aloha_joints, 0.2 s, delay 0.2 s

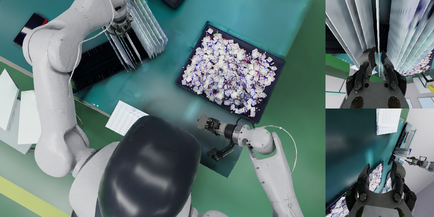R joints -30 -24 22 -111 -140 -16 -55, 320 -93 111, -10 80 -58, -7 58 81, 60. L joints 134 66 -95 -71 -108 39 -41, 499 377 145, 3 -2 -100, 85 -52 4, 12. Camera 133 -14 1195, 15 8 -99, 50 -87 0
[2.332, 1.148, -1.659, -1.244, -1.888, 0.683, -0.717, 0.10, -0.516, -0.426, 0.376, -1.933, -2.435, -0.274, -0.960, 0.50]

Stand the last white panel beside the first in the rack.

[2.238, 1.136, -1.627, -1.291, -1.853, 0.700, -0.761, 0.09, -0.516, -0.426, 0.376, -1.933, -2.435, -0.274, -0.961, 0.50]
